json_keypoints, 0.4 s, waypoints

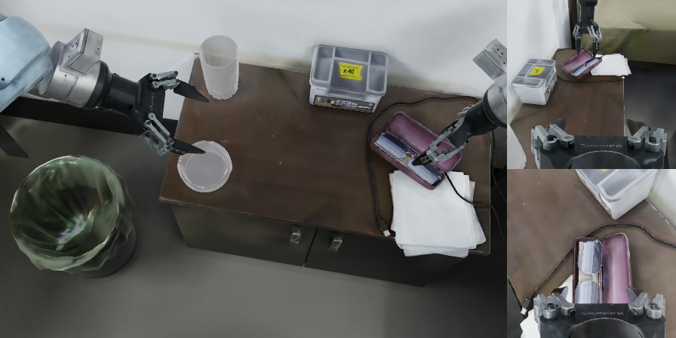R 586 -214 498, -2 35 -94, 82 -53 -21, 84. L 495 162 625, 12 -78 -61, -99 -15 -1, 88. Camera 114 11 1384, 39 7 -92, 19 -98 0
{"right": {"points": [588.4, -255.9, 610.7, 543.5, -186.3, 509.5, 628.8, -241.2, 487.2]}, "left": {"points": [479.8, 255.0, 698.8, 441.5, 153.4, 624.6, 548.1, 169.6, 625.7]}}

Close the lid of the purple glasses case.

{"right": {"points": [590.3, -243.1, 612.1, 542.6, -170.7, 508.6, 645.9, -235.7, 489.3]}, "left": {"points": [479.6, 255.2, 699.6, 441.3, 153.5, 625.5, 547.9, 169.8, 626.5]}}
